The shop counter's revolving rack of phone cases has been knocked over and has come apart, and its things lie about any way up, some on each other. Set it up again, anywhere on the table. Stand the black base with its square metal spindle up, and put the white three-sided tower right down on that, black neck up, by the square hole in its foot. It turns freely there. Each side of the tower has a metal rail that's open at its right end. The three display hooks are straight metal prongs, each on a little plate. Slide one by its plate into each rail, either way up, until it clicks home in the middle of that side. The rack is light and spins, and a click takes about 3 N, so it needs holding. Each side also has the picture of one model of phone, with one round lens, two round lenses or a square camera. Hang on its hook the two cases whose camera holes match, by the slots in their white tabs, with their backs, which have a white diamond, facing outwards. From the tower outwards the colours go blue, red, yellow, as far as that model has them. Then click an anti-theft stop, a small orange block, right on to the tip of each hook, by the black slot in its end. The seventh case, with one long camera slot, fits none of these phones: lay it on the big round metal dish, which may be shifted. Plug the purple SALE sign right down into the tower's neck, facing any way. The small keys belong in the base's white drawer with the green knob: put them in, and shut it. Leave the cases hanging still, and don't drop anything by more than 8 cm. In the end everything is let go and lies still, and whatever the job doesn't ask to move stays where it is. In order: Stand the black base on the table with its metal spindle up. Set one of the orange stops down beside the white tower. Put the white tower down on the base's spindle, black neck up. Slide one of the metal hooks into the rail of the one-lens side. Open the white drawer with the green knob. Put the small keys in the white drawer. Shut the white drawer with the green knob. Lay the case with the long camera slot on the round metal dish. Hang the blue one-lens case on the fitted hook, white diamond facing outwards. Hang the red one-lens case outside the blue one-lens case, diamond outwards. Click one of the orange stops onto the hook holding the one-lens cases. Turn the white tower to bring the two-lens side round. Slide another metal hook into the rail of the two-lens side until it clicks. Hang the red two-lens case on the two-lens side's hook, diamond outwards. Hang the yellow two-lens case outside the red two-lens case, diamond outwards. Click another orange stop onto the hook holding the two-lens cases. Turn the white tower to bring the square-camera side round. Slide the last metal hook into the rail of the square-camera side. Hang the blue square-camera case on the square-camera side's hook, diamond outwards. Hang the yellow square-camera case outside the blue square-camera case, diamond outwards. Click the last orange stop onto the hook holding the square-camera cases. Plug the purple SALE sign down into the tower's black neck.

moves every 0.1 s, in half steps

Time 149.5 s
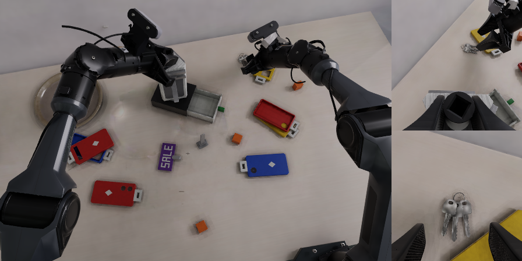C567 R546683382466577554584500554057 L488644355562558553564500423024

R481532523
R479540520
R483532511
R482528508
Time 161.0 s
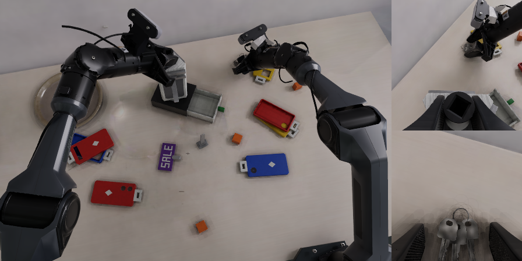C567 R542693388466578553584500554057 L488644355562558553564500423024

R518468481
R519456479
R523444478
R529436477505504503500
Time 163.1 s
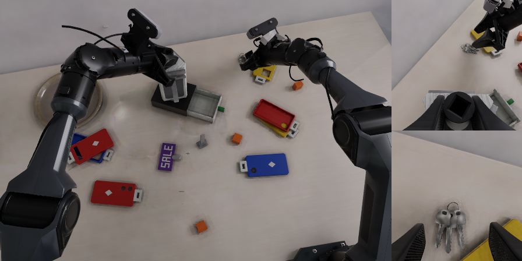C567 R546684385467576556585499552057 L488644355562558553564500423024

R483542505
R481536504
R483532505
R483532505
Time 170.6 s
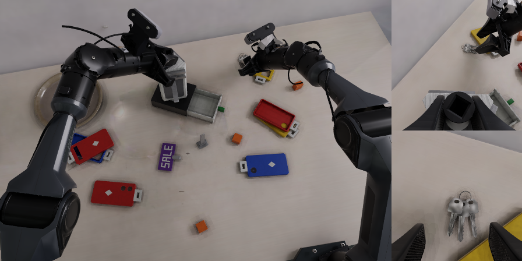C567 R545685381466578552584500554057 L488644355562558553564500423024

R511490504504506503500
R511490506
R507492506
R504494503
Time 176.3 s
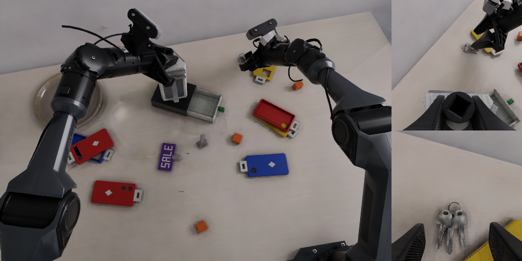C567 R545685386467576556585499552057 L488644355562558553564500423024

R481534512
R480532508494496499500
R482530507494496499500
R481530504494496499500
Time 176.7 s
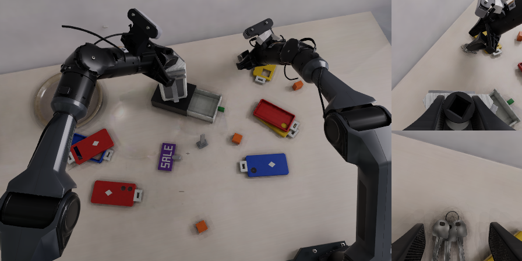C567 R544687388467576556585499552057 L488644355562558553564500423024

R484526499495496497500
R482526496495496497500
R484526499
R484528501
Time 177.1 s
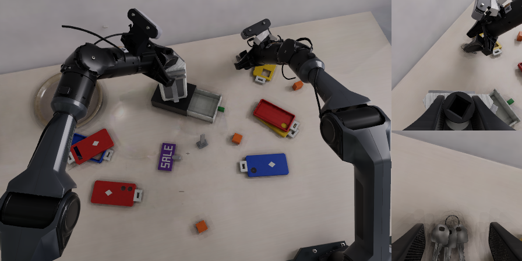C567 R543689390467576556585499552057 L488644355562558553564500423024

R484530501
R484526497
R485522493
R488518491
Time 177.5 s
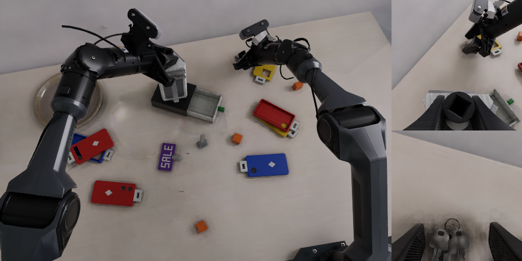C567 R543691391467576556585499552057 L488644355562558553564500423024

R489516492
R489516492
R489516492
R491514492
R493510494
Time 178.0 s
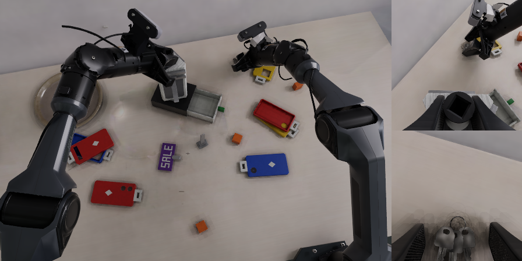C567 R541693390467578554585499553057 L488644355562558553564500423024

R496504499
hold
hold
hold
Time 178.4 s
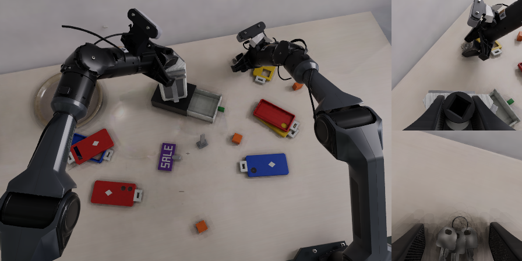C567 R541693390467578553584499554057 L488644355562558553564500423024

R502500500502500500460
R502500500502500500460
R502500500500500500460
R502500500500502502465
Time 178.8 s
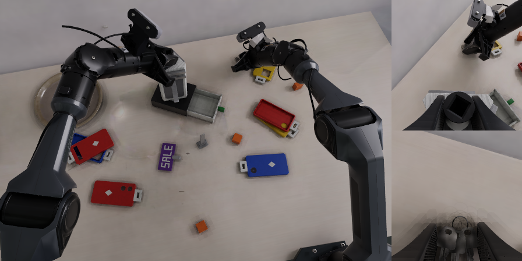C567 R541693390467578553584499554035 L488644355562558553564500423024

R500500500500502502465
R500500500500502500465
hold
hold
hold
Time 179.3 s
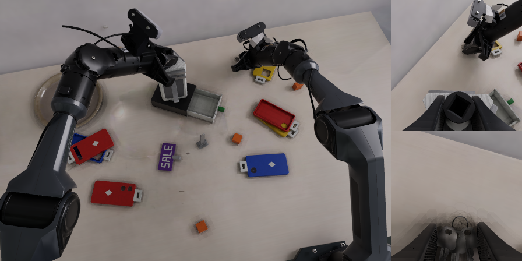C567 R541693390467578554585499553035 L488644355562558553564500423024

hold
R498486500
R498470500
R496450499
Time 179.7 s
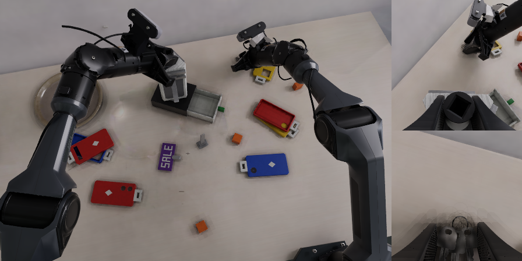C567 R541692389468578553585500552035 L488644355562558553564500423024

R496430499
R487412493502494500490
R479404485502490500490
R462418468500480500490
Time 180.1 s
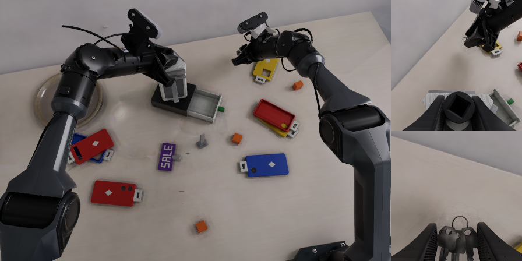C567 R540683388467579552584500554035 L488644355562558553564500423024

R447434452500474498490
R440450445498470498490
R435468438498468498490
R434476433498466500490
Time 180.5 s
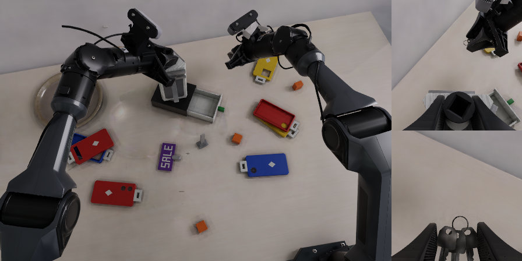C567 R531675380460579546575499567035 L488644355562558553564500423024

R437478432498466500490
R437480430498466502490
R437482428500466502490
R437486428502466502490
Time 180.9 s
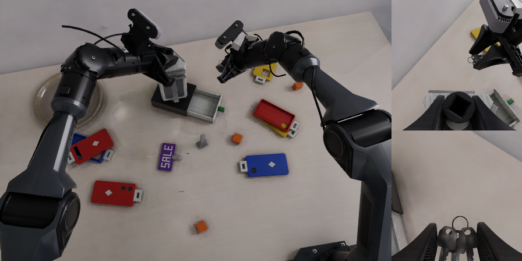C567 R522674369453580537562500579035 L488644355562558553564500423024

R440492426502464502490
R440496426501464504490
R443498429503466505490
R446506427503468505490
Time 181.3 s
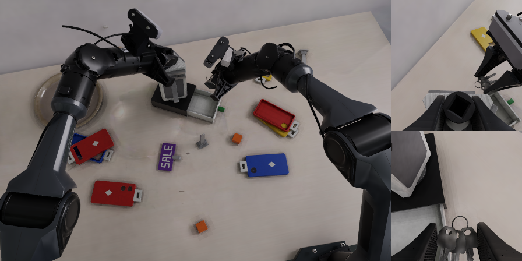C567 R514675359447580529548500588035 L488644355562558553564500423024

R449512432503470505490
R461510451505476505490
R472516470505484505490
R479518483505490505490
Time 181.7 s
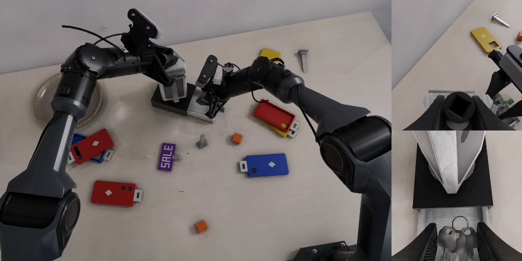C567 R507680348442579520534501594035 L488644355562558553564500423024

R486516491505494505490
R490520498503496505490
R494524501
R496526501
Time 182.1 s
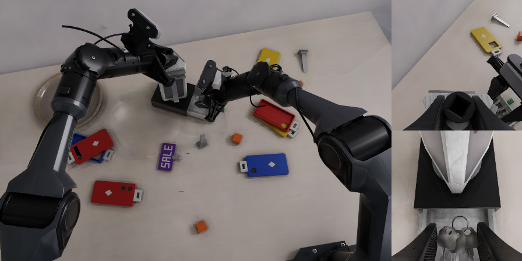C567 R506683347440578521532499595035 L488644355562558553564500423024

R496518501
R498516502
R498516502
R496518501
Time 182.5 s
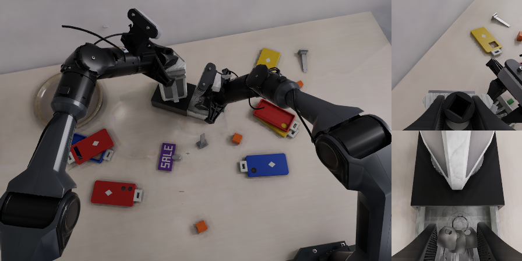C567 R506686347440578521532499595035 L488644355562558553564500423024

R496520501
R498516500
R498510500
R496506499
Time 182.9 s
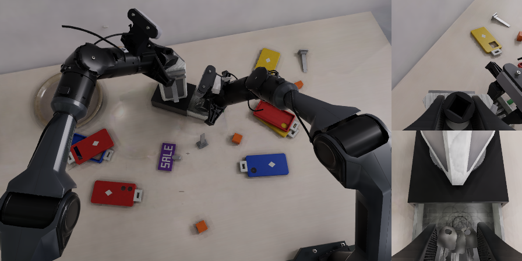C567 R506688347440578520532499595035 L488644355562558553564500423024

R496504501
R498504502
R498502502
hold
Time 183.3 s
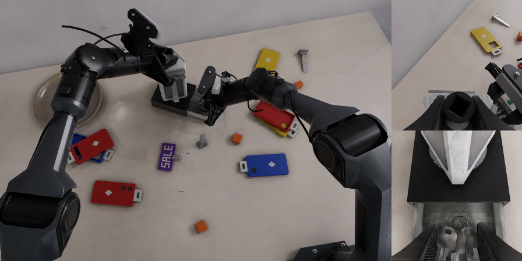C567 R506688347440578520532500595035 L488644355562558553564500423024

R496498501
R498498502
R498496502
R498496502
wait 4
R500500500500500500514
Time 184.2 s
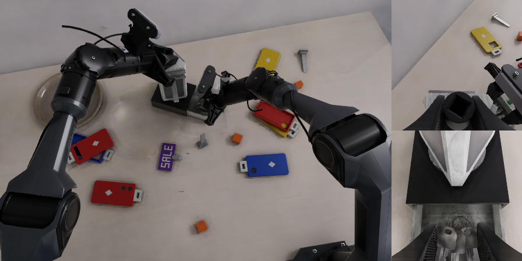C567 R505688347440577520532500595036 L488644355562558553564500423024

R500500500500500500508
R500500500500500500505
hold
hold
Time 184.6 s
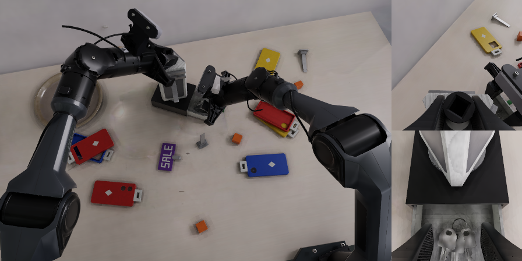C567 R505688347440577521532500595042 L488644355562558553564500423024

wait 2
R506486499
R511472498
R518456493
R524444491
R535438487
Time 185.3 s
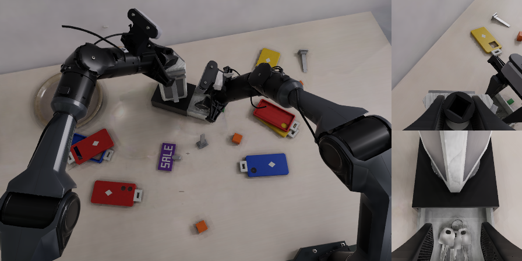C567 R506683348439577522532498595042 L488644355562558553564500423024

R544438483
R564462477
R581484472
R577502473
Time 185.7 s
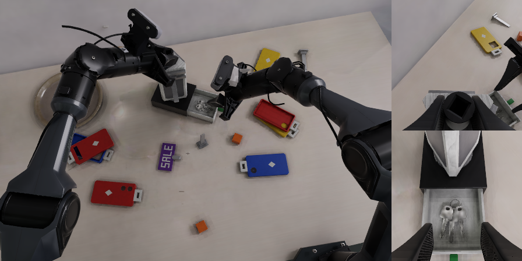C567 R516676345440577522532499595042 L488644355562558553564500423024

R573518472
R570528470
R565532471
R534544483
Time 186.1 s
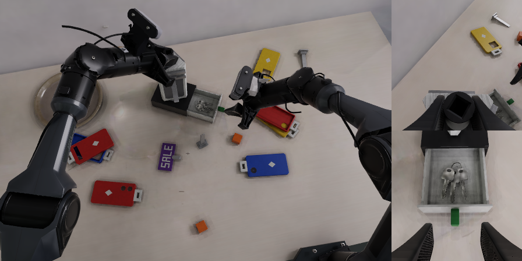C567 R527681341440577520532500595042 L488644355562558553564500423024

R503552495
R478556506
R468562508
R461542508
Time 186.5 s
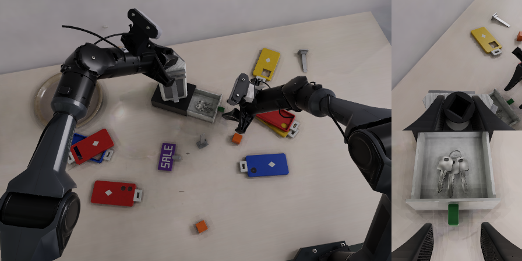C567 R525689342440577521532500595042 L488644355562558553564500423024

R459518510
R456502513
R452500517
R450502516
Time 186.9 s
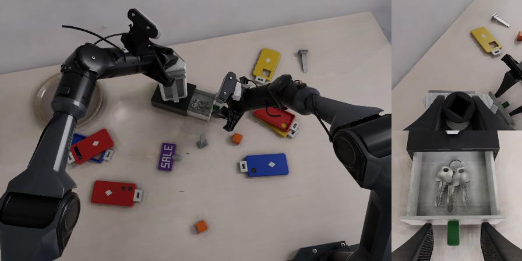C567 R517690344439576521532499595042 L488644355562558553564500423024

R448502516
R465504509
R468504508
R470504508
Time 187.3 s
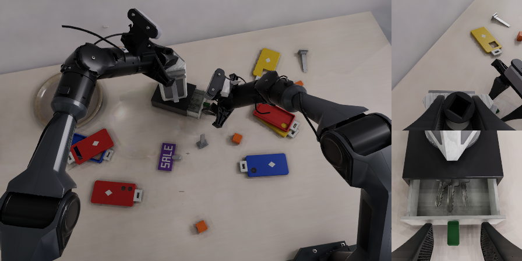C567 R510690347439576521532499595042 L488644355562558553564500423024

R467504510
R478504506
R483504505
R483504503
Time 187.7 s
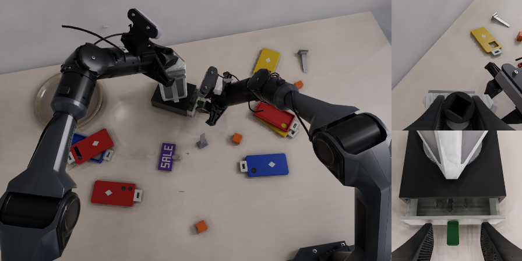C567 R506690348439577521532499595042 L488644355562558553564500423024

R483504503
R483504503
R484502501
R484504501
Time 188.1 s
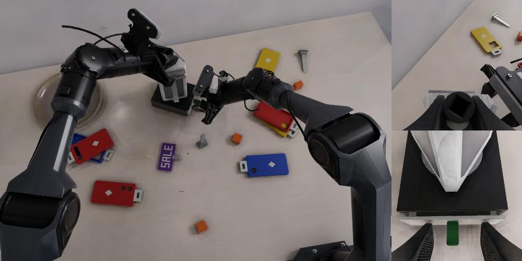C567 R504690349439577521533499595042 L488644355562558553564500423024

R485504501
R490504500
R495504497
R495502495
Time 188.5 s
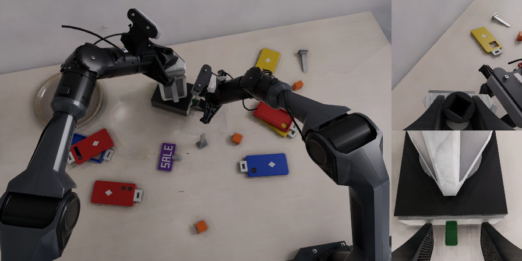C567 R503690350440577522533499595042 L488644355562558553564501424024

R495502495
R495502495
R495502495
R495502497
R495502497
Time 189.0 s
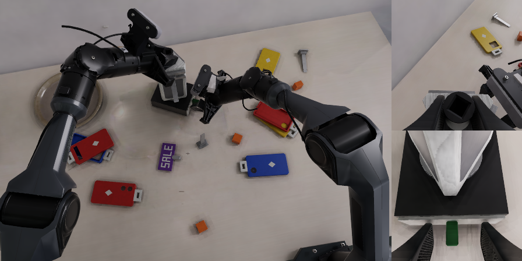C567 R503690350440577521533499595042 L488644355562558553564501424024

R495500497
R496500497
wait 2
R498500498500500500522 L500500500500500500540
R498500498500500500522 L500500500500500500540
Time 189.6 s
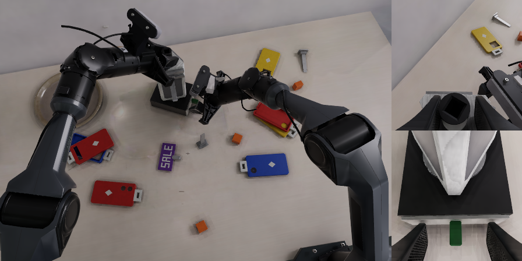C567 R502690349440577521532499595058 L488644355562558553564501424041

R500500500500500500510 L500500500500500500540
R509498506 L500500500500500500529
R509498506 L500500500500500500514
R509500508 L500500500500500500505
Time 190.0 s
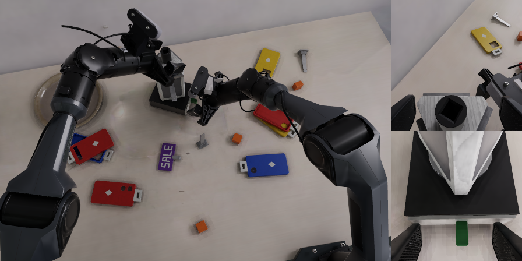C567 R501690348440577520531499595064 L488644355562558553564501424080

R507500506
R505498503
R505500503
R514492503 L489492494
R522484501 L478486487
R527476497 L470476477
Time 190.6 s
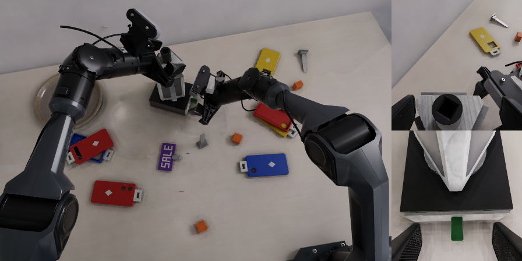C567 R503690349440577521532499595064 L488642354562558552564500423080

R526470491 L461472471
R530462486 L448470465
R532460482 L441470459498500502500
R526472485 L434494456494500507500
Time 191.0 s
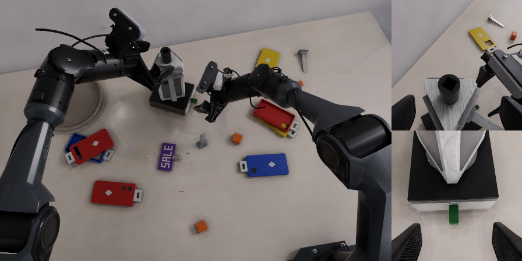C567 R507684348440577522533499594064 L481636348562558552565500424080

R515484489 L428516452492500511500
R508494491 L434530456491500512500
R504498491 L433544458491502514500
R504496491 L433552458491502514500
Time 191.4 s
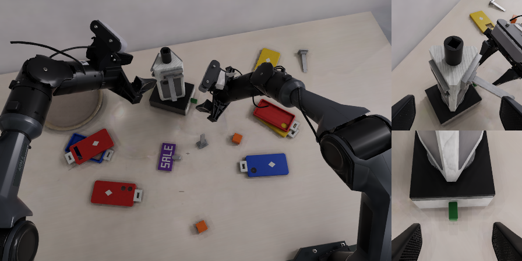C567 R508683348440577521533499594064 L471640341559563550565499424080

R504496491 L431558457489504516500
R503496495 L449542469491502512500
R503498496 L452544467491504512500
L448550463491504512500
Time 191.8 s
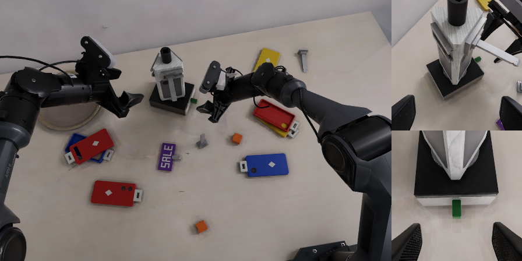C567 R508683347440577521532499595064 L463647335556569546564499423080

L440560457489506514500
L452546467492504511500
L450546467492504511500
L448550463491506512500
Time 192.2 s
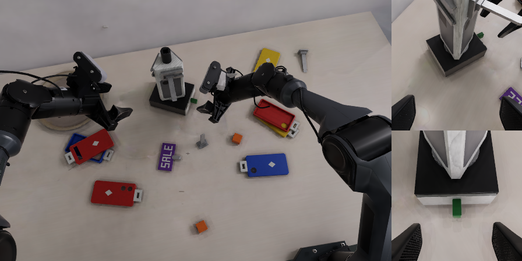C567 R508683347440577521532499595064 L456654330553574542564499423080

L440560457491508514500
L452546466492506511500
L452546464492506511500
L449550461492508511500
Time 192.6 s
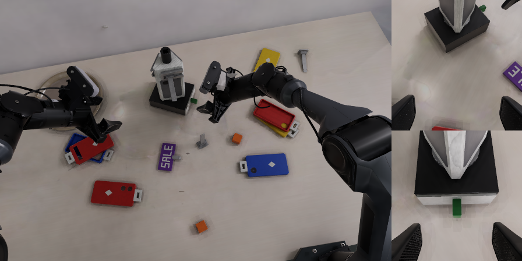C567 R508683347440577521532499595064 L449660326550577539562499422080

L440560455489510512500
L452548466492508511500
L450550465490508508500
L445556462490510508500
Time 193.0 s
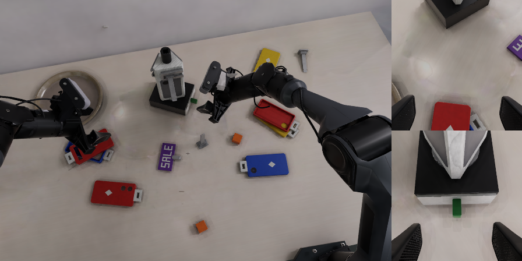C567 R508683347440577521532499595064 L442666321547581535560500420080

L440564457490512510500
L450554463490510508500
L457546471491510506500
L460540475493508505500
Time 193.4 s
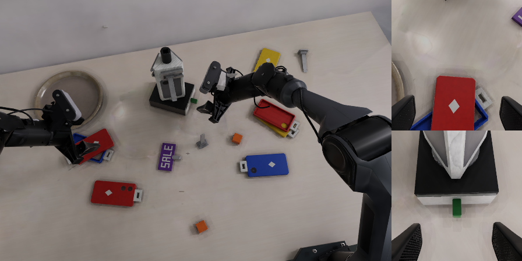C567 R508683347440577521532499595064 L433673316545584531556500417080

L460538477493508505500
L466534479495508505500
L472530480495508503500
L477526481495506503500
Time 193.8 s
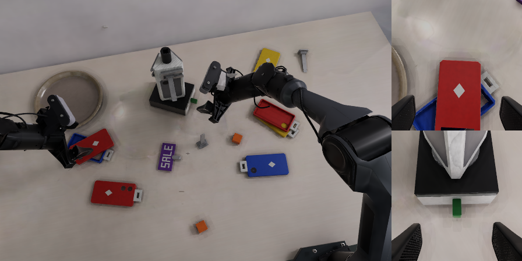C567 R508683347440577521532499595064 L428676315544585529554501416080

L479526481494506501500
L479526481494506501500
L479526481494506501500
L479524483495506503500
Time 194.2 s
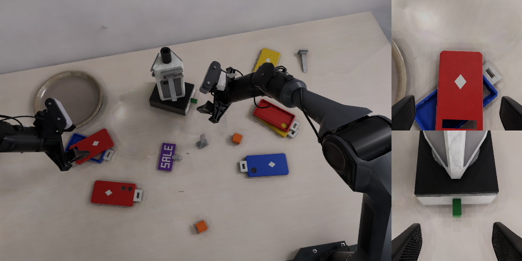C567 R508683347440577521532499595064 L426678314544585528553501415080

L484518487496504501500
L490516488
L492514488
L494512489
L494514489
L494512489
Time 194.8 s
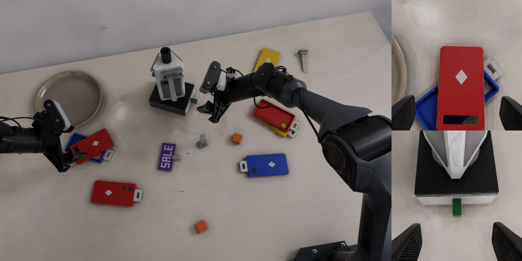C567 R508683347440577521532499595064 L425679313544586528552501415080

L496512491
L498508491
L499504496
hold
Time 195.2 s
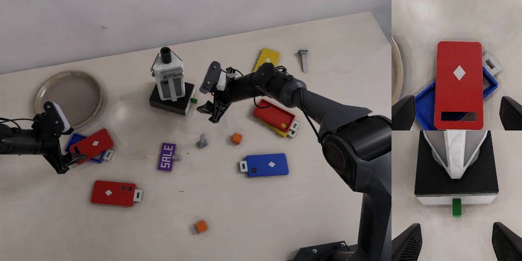C567 R508683347440577521532499595064 L424680313544586526551500414080

hold
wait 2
L509514504
L519528506
L522536511
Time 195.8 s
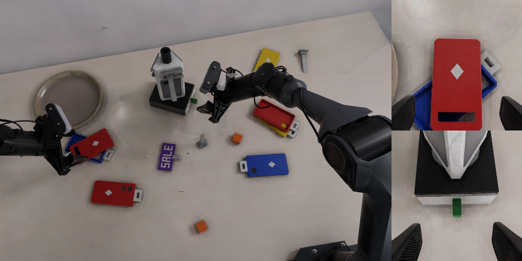C567 R508683347440577521532499595064 L425683312544586525551498414080

L523536515
L518522514
L516518513
L514516513
